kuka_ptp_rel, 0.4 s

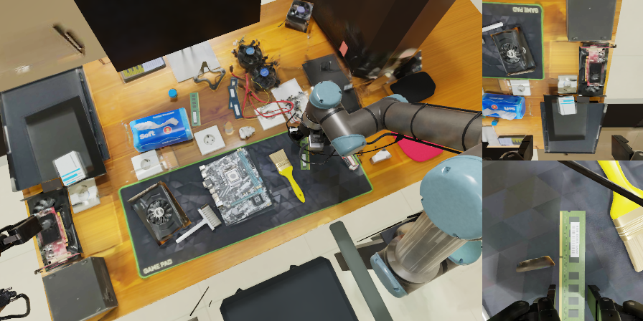R joints 94 -74 126 -141 -90 27, 448 -259 16, 0 0 -100, 40 92 0, 40. L joints 71 -127 112 -103 -82 -17, 371 476 438, 50 -2 -87, 0 100 -2, 88. Camera 126 109 1082, 30 -13 -95, -38 -92 0

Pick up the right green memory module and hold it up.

R: PTP_REL {A1 0.27, A2 0.26, A3 -0.14, A4 -0.04, A5 -0.38, A6 0.28}
R: GRIP(22.1)
